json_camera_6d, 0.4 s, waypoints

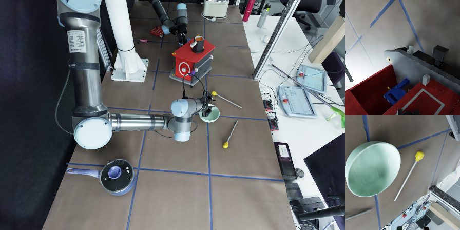R 228 -66 1047, 66 -11 75, 1 -99 -15, 31. L 81 -506 1394, 5 100 -1, 47 -2 88, 16. Camera 1024, 1 -57 -82
{"right": {"position": [0.228, -0.066, 1.047], "rotation": [-0.754, -0.107, 0.648, 0.010, -0.988, -0.152], "gripper": 0.031}, "left": {"position": [0.081, -0.506, 1.394], "rotation": [-0.880, 0.045, 0.473, 0.473, -0.017, 0.881], "gripper": 0.016}}

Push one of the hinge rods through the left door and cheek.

{"right": {"position": [0.229, -0.066, 1.047], "rotation": [-0.755, -0.096, 0.649, 0.004, -0.990, -0.141], "gripper": 0.030}, "left": {"position": [0.088, -0.503, 1.392], "rotation": [-0.878, 0.050, 0.477, 0.476, -0.021, 0.879], "gripper": 0.000}}
